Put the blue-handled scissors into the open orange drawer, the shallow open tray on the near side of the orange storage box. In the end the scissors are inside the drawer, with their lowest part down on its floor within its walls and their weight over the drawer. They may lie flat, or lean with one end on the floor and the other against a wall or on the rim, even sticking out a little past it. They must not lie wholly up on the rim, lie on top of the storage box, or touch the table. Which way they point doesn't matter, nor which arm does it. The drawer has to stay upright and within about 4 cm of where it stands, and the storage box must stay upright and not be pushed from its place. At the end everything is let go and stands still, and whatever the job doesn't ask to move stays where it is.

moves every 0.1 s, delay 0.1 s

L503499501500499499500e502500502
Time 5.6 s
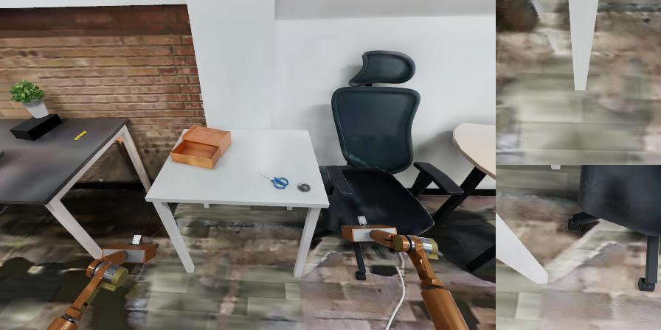C540 R605698383500574568600499501084e609650250 L386707371502574567600500496084e378650238 E500540

R497497503 L511498506498498497500e506501510
R497496503 L521494512496495496500e513502520
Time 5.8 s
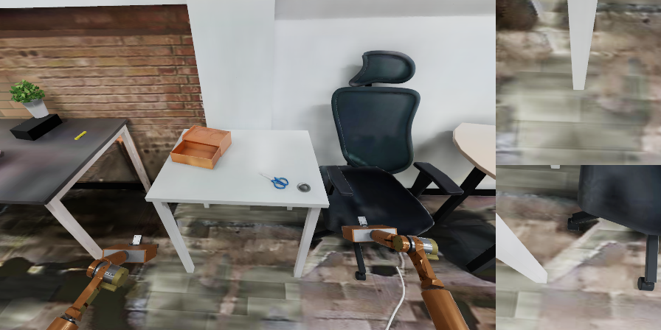C540 R605698383500574568600499501084e609650250 L387707370502575566600499498084e379650239 E500540

R498497502 L532488518495493494500e520503529
R498498502 L541482521494491492500e525501536
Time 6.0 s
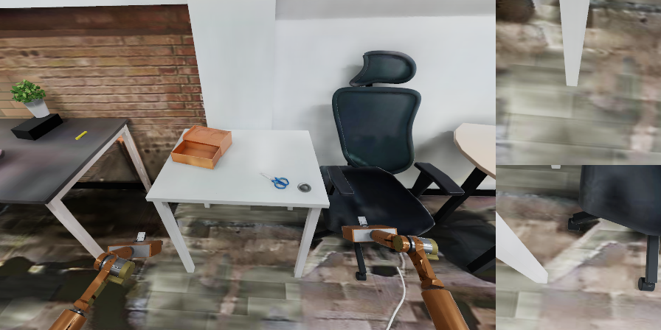C540 R605698383500574568600499501084e609650249 L392705373502577564600495503084e382651243 E500540

R498498502 L547475522493489491500e530499541
R499498501 L551467523493488491500e534496546
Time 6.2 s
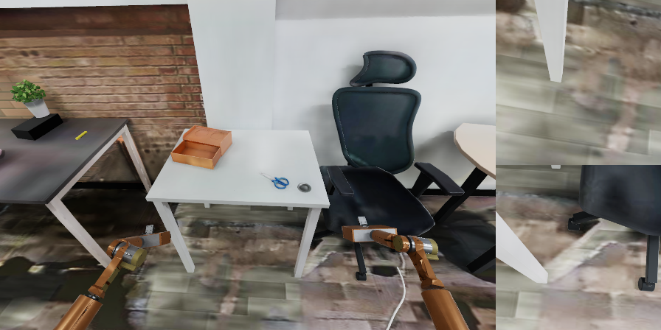C540 R605698383500574568600499501084e609650249 L402700378502580560599489512084e388651251 E500540

L553460521493486492500e537492548
L553453518492485493500e539487550
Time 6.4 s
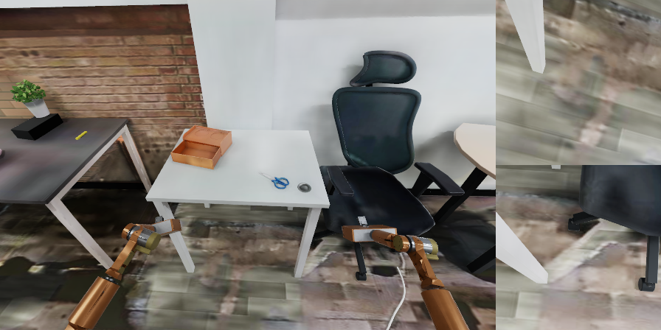C540 R605698383500574568600499501084e609650250 L413693382501584555596483524084e396650261 E500540

L551447514493485493500e540483549
L548442510494484494500e540479546
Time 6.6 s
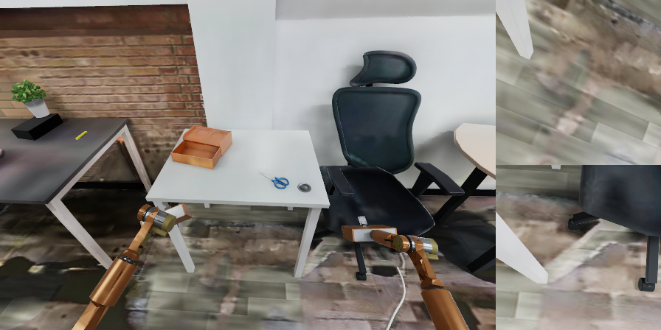C540 R605698383500574568600499501084e609650250 L424683385499587549591480536084e405647271 E500540

L545440505495484496500e539476543
L540440501496485497500e536475538
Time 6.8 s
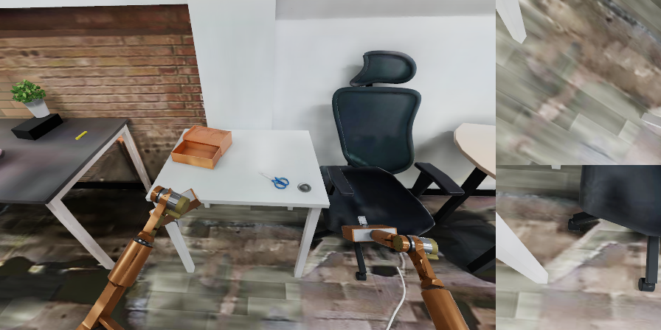C540 R605698383500574568600499501084e609650250 L434670385497589545584479549084e413642281 E500540

L533444496497486497500e532475532
L527450494498487498500e527476526
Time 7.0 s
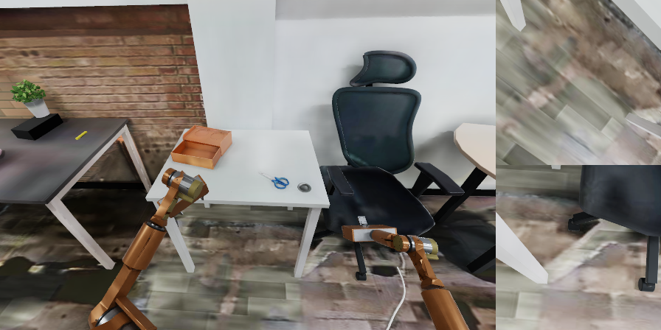C540 R605698383500574568600499501084e609650250 L441658385493591541577479560084e421637288 E500540

L522459493498490499500e523479521
L515469494499493500500e517484515
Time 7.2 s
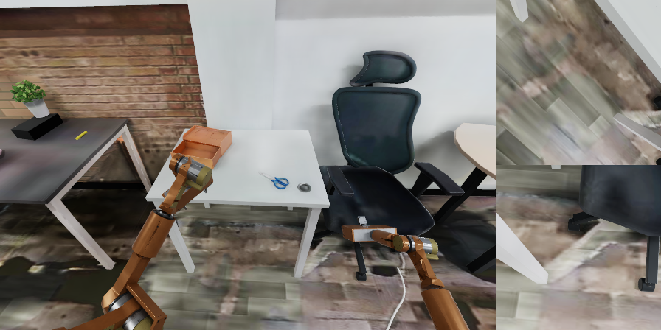C540 R605698383500574568600499501084e609650250 L446648383491592539570479568084e427632293 E500540

L508482497500496500500e509490509
L504494500e503496504
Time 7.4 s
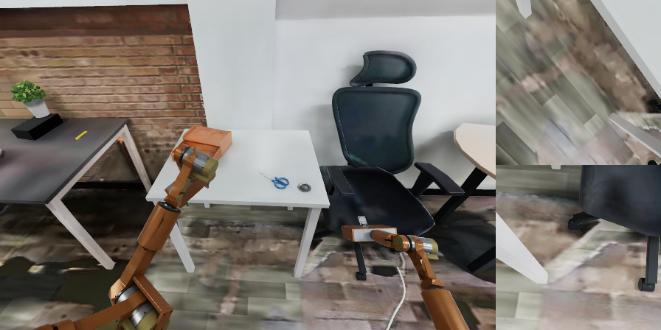C540 R605698383500574568600499501084e609650250 L449641382489592538567479571084e430629296 E500540

hold
hold
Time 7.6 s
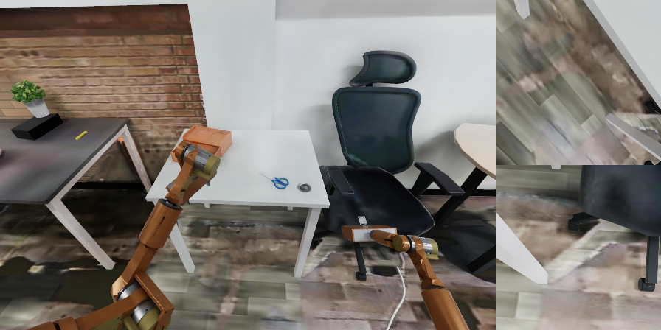C540 R605698383500574568600499501084e609650250 L450640382489592538567478571084e430629297 E500540

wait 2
B505500495
B510500490
B515500486
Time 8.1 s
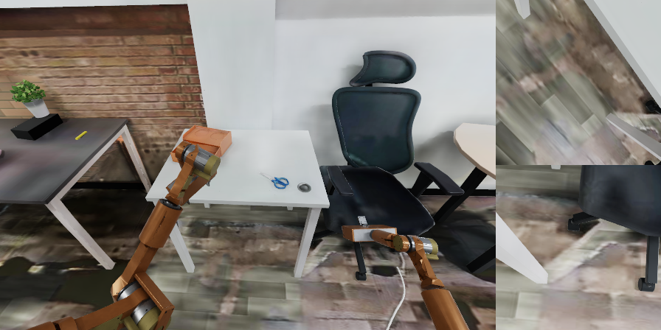C540 R606698383501574568600499501084e609650250 L450640382489592538567478571084e431629297 E500540

B518500483
B519500482
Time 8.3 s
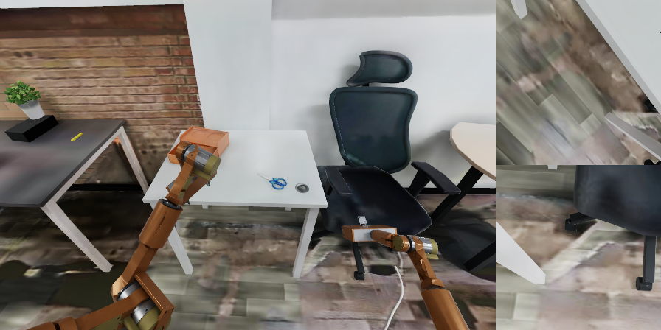C539 R606696383501574568600499501084e610648250 L451639382489592538567478571084e431627297 E500540

B519500482
B519500482
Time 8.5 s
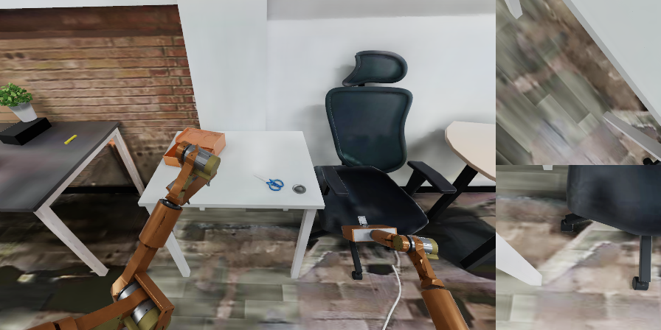C540 R609698382501574568600499500084e611650248 L454641382489592538567478571084e433629296 E500540

B519500482
B519499482
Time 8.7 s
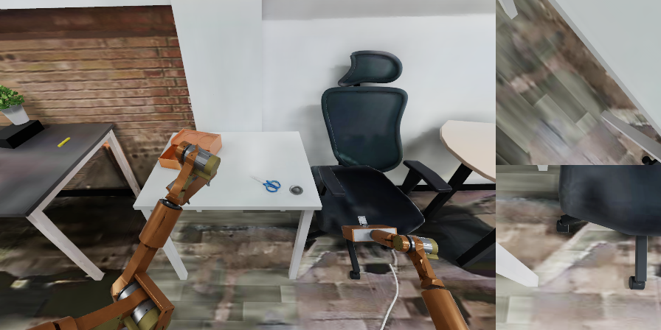C540 R606699379500574568600499501084e610651245 L451642378489592538567478571084e431630292 E500540

B519499482
B519499482
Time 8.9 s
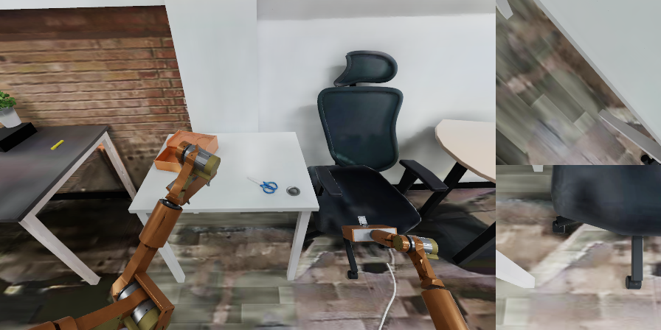C540 R607699380500574568600499501084e611651246 L452642379489592538567478571084e433630293 E500540

B519499482
B519499482
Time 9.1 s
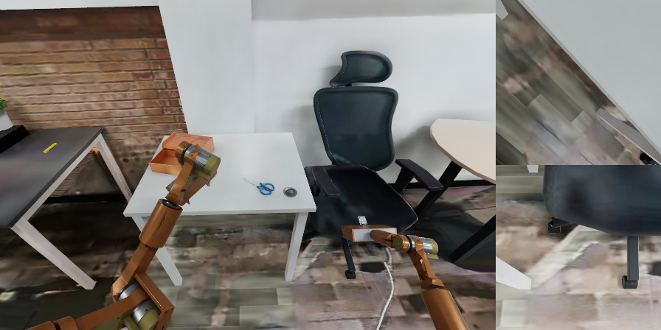C540 R607702381500574568600499501084e611654248 L452645379489592538566478572084e433633294 E500540

B519499482
B519499482
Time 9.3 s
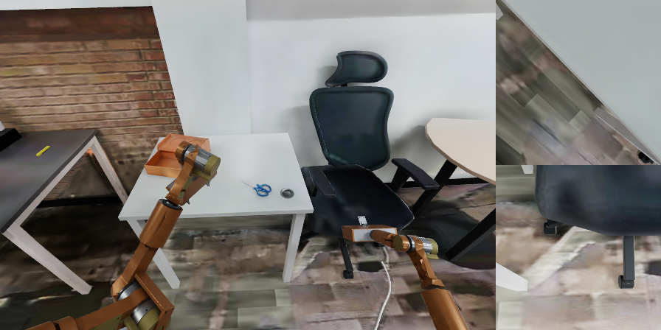C539 R601696386501574568600499500084e604648252 L446639385489592538567478571084e426627300 E500540

B519499482
B519499482
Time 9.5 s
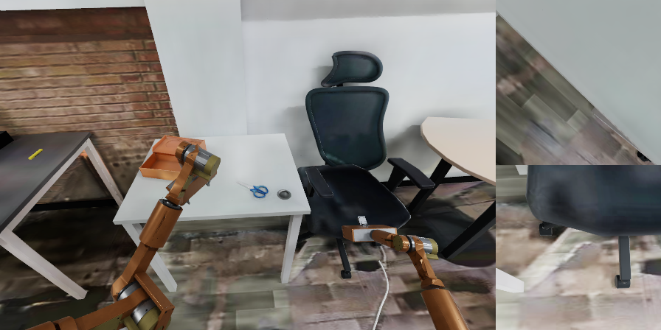C539 R603696385500574568600499501084e607648251 L448638384489592538567478571084e428627298 E500540

B519499482
B519499482
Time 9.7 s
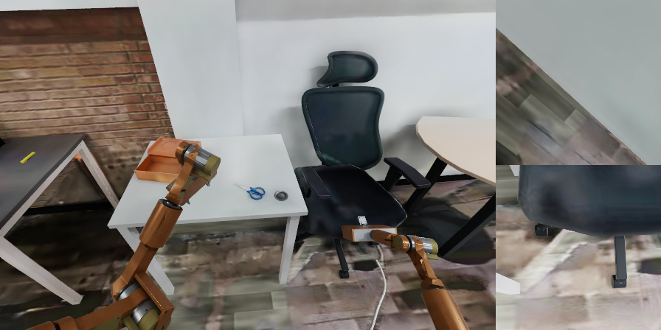C539 R609697384500574568600499501084e612649250 L454639383489592538567478571084e434628298 E500540

B519499482
B520499482
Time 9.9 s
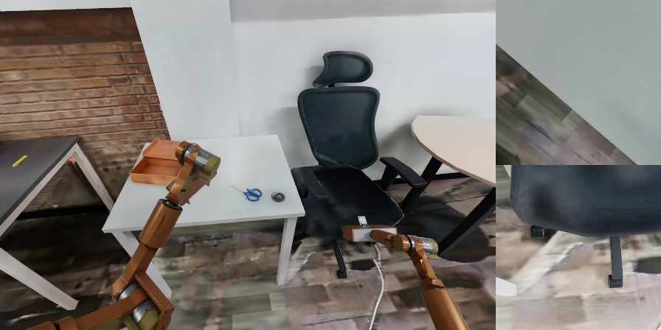C540 R607698381501574568600499500084e610650248 L452640381489592538567478571084e432628296 E500540

B520499482
B520499482
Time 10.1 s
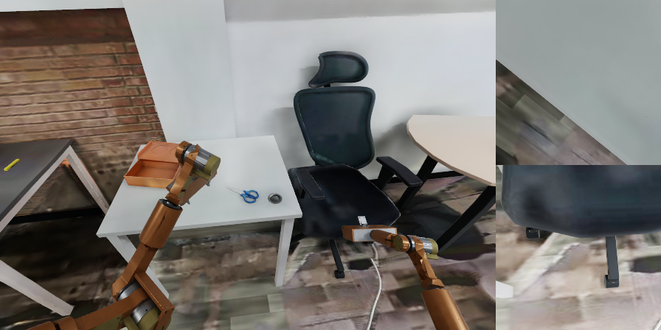C539 R604700382502574568600499498084e604652249 L449643385490592539569478570084e427631300 E500540

B519499482
B519499482
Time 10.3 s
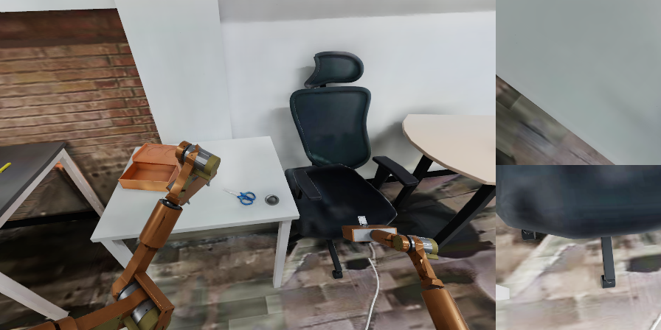C540 R606698382501574568600499501084e609650249 L451640382489592538567478571084e431628297 E500540

B519499482
B519499482
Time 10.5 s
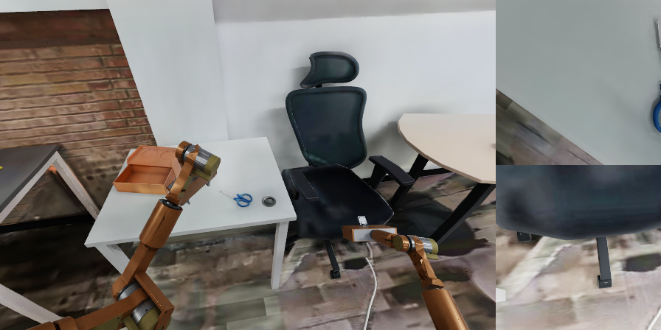C539 R606698382501574568600499501084e609649249 L451640382489592538567478571084e431628297 E500540

B519499482
B519500482
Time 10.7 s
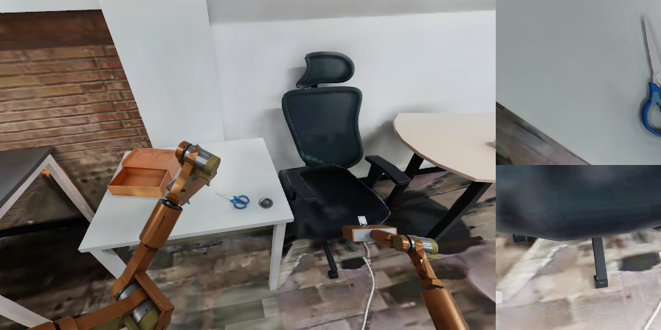C539 R612695381500574568600499501084e617647248 L457637380489592538566478572084e438625294 E500540

B519500483
B519500482
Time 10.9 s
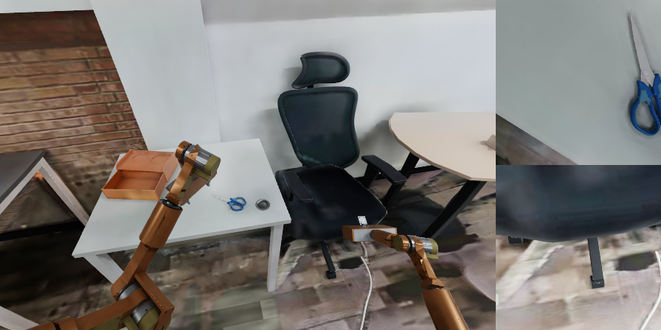C540 R606698382501574568600499501084e610649248 L451640381489592538567478571084e431628296 E500540

B519499482
B519499482
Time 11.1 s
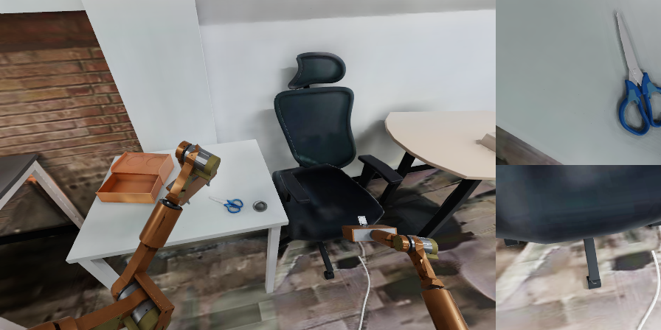C540 R609699383501574568600499501084e612651249 L454641382489592538567478571084e434629297 E500540

B520499482
B520499482
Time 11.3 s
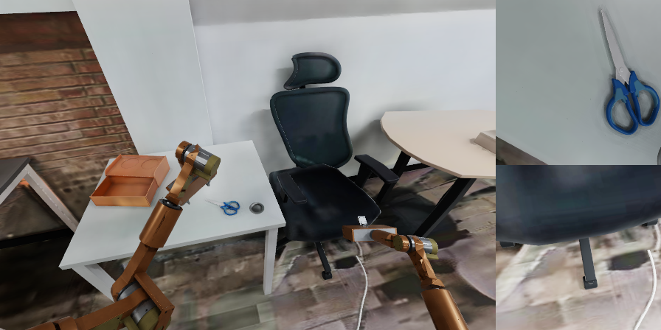C540 R609698381501574568600499500084e611650247 L454640381489592538567478571084e433628296 E500540

B520499482
B519499482
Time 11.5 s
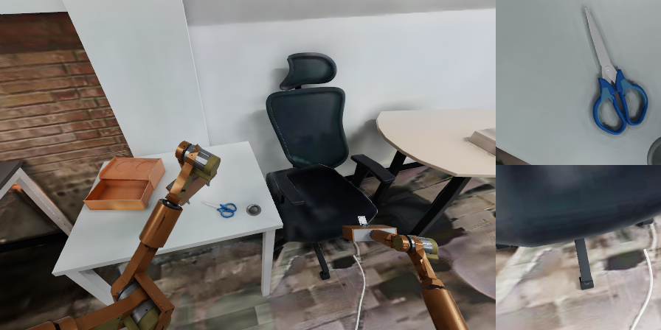C540 R607699382501574568600499500084e609651249 L452641383489592538568478570084e431630298 E500540

B519499482
B519499482
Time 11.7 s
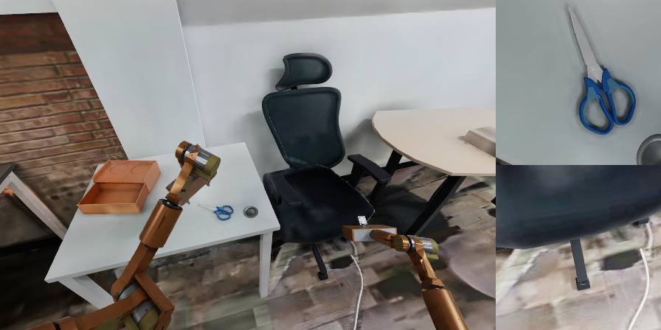C540 R607699382501574568600499500084e609651249 L452641383489592538568478570084e431630298 E500540

B519499482
B519499482
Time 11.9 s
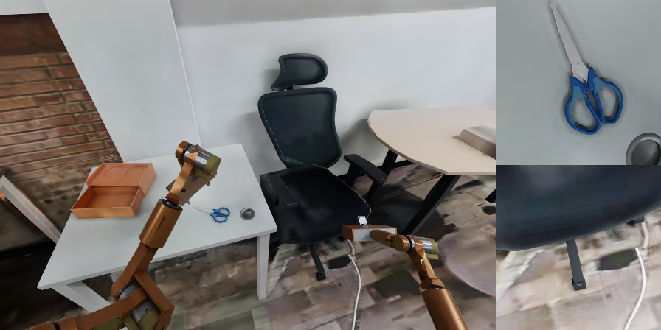C539 R608696383501574568600499501084e611648250 L452638382489592538567478571084e433627297 E500540

B519500482
B519500483
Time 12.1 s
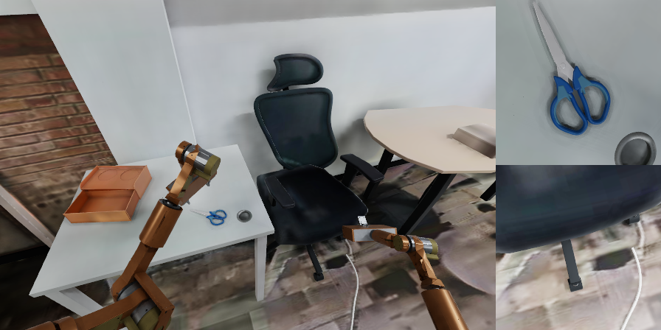C540 R609698383500574568600499502084e614650249 L454640380488592538566478572084e436628294 E500540

B520500482
B515499487
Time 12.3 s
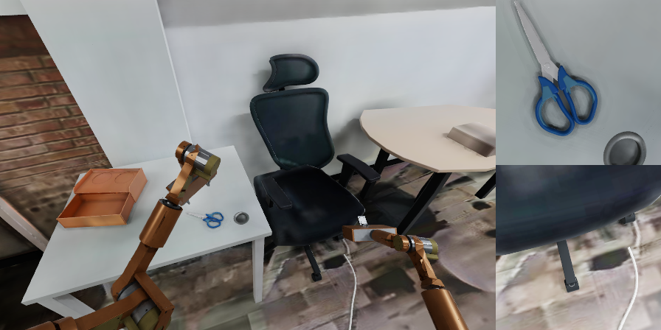C540 R606703380502574568600499499084e607655247 L451645382490592539568478570084e430634297 E500540

B510499492
hold
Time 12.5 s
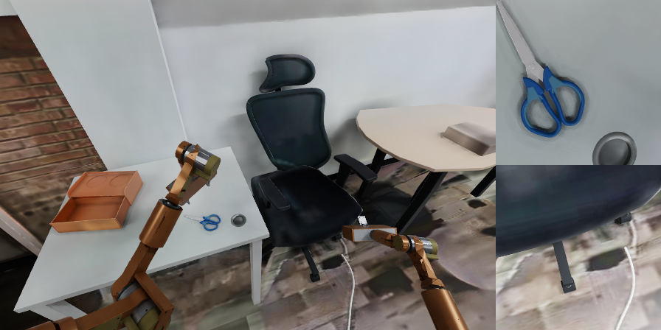C540 R610699383500574568600499501084e614651249 L455641381489592538566478572084e436630295 E500540

hold
hold
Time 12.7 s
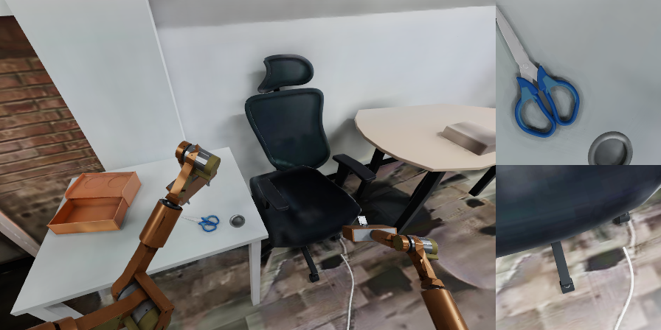C540 R610694381500574568600499501084e614646248 L455637380489592538567478571084e436625294 E500540

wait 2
L496508501497496498500e499499502
L487528501490487494500e496498507
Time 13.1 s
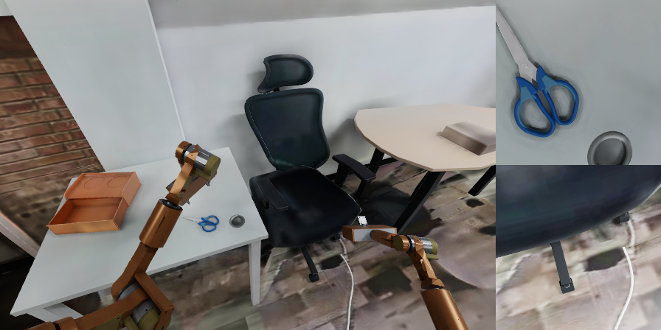C540 R610694381500574568600499501084e614646248 L455637380489592537566479572084e435625295 E500540

L481548499483479490500e494496511
L481555495479475487500e493495513
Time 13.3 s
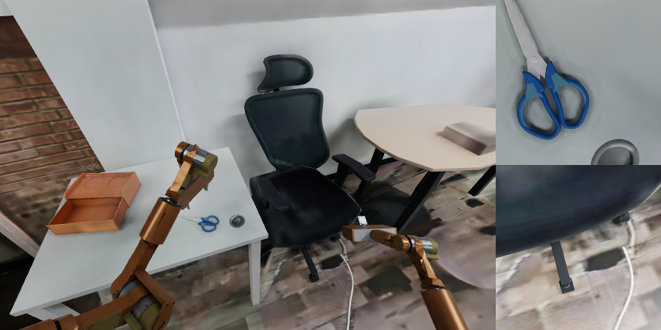C540 R610694381500574568600499501084e614646248 L452646379490596526555483582084e435624296 E500540

L488548492480476488500e494495513
L494529493487485493500e496496509
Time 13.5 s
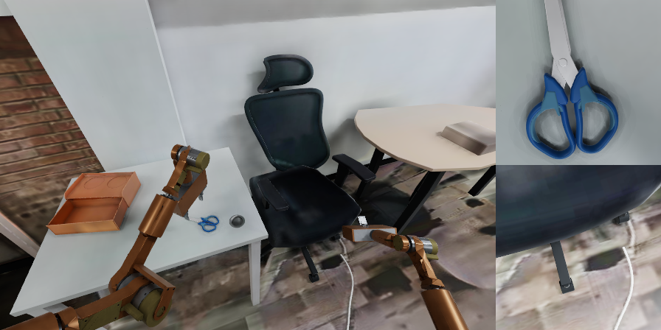C540 R610694381500574568600499501084e614646248 L448658378496600508536494593084e433624298 E500540

L499509497495495497500e498499503
hold
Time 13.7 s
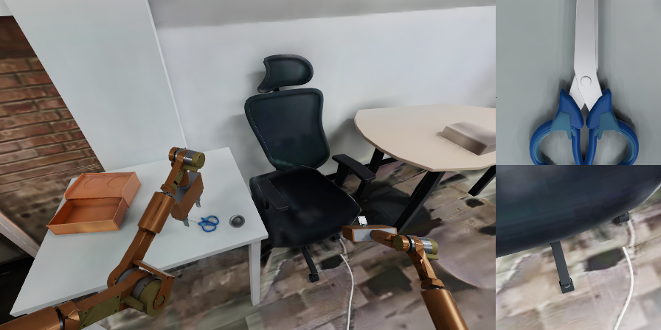C540 R610694381500574568600499501084e614646248 L446664376499600500528500596084e432623300 E500540

hold
hold
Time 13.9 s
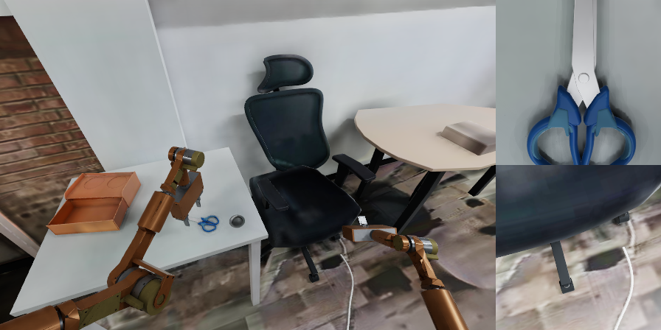C540 R610694381500574568600499501084e614646248 L446664377500600500527500596084e432623300 E500540

hold
L501506501500500500463
L502512503501501500463
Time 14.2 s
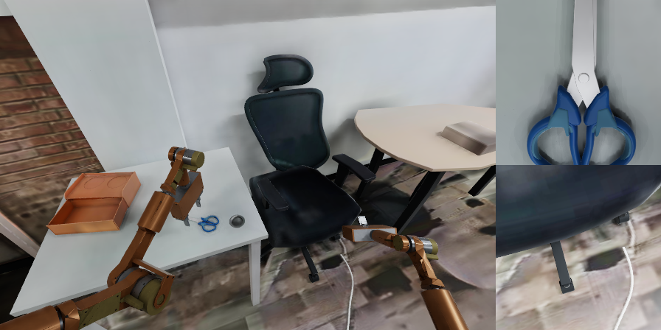C540 R610694381500574568600499501084e614646248 L446664377500600500527500596074e432623300 E500540

L502508502501501500483
L501508501e484503503
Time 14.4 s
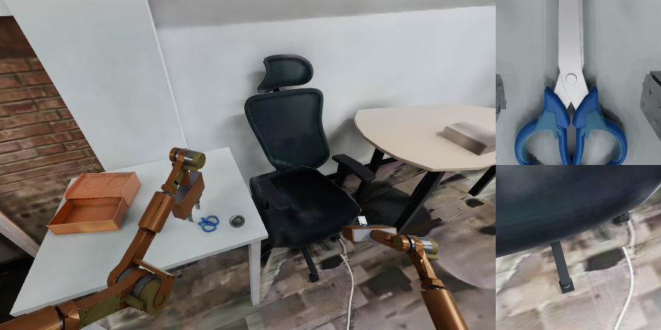C540 R610694381500574568600499501084e614646248 L447665378500600501528499596050e432623300 E500540

L501512501e480504504
L498510501
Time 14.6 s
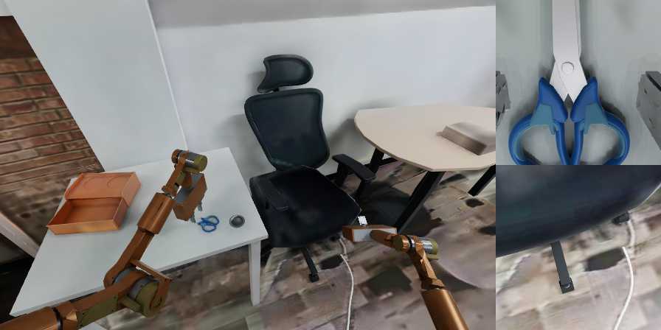C540 R610694381500574568600499501084e614646248 L449667378501600501529499596048e429624301 E500540

L499509501
L500512501500501500500
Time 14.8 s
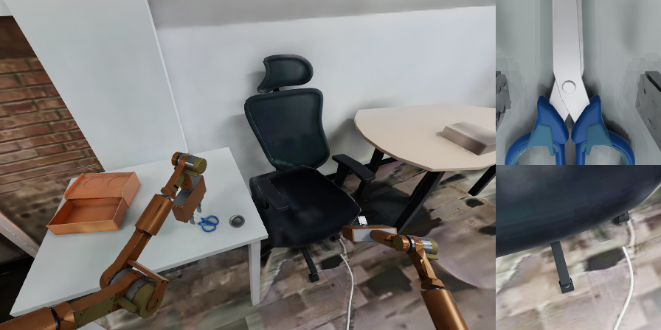C540 R610694381500574568600499501084e614646248 L448669378500600501529499596047e427625301 E500540

L500509500e485502503
L500505499500500500487e483501504
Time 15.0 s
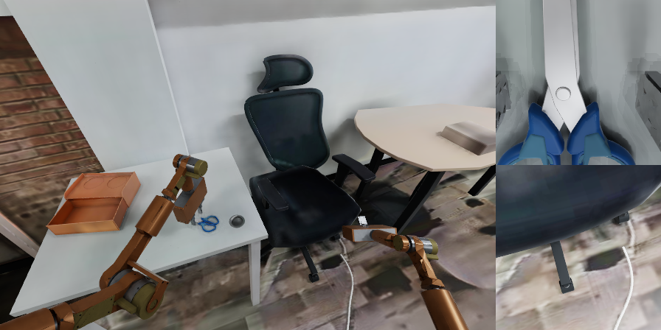C540 R610694381500574568600499501084e614646248 L449671378501600501529499596047e426625301 E500540

L498506500500500501487
L499504500500500501462
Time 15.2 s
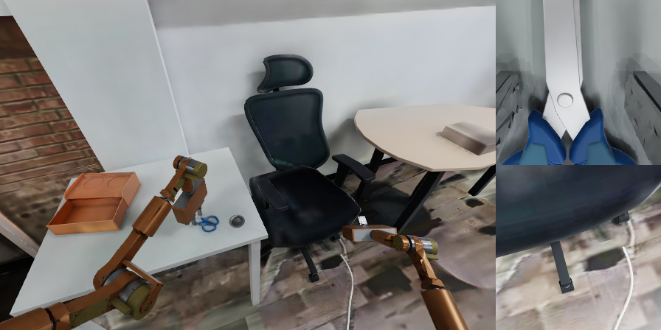C540 R610694381500574568600499501084e614646248 L448673378500600501529499596037e423625301 E500540

L500501500500500500465
L500500500500500500486
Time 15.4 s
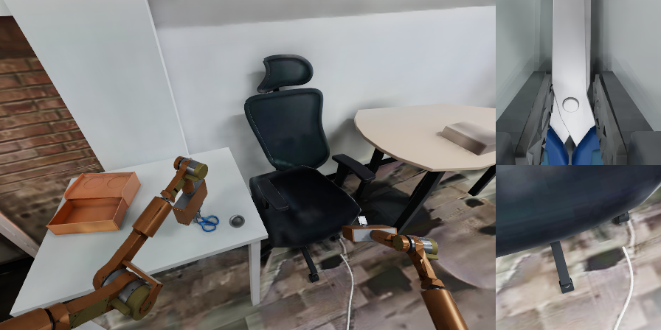C540 R610694381500574568600499501084e614646248 L448673378500600501530499596013e423625301 E500540

L500500500500500500490
L501500500500500500490
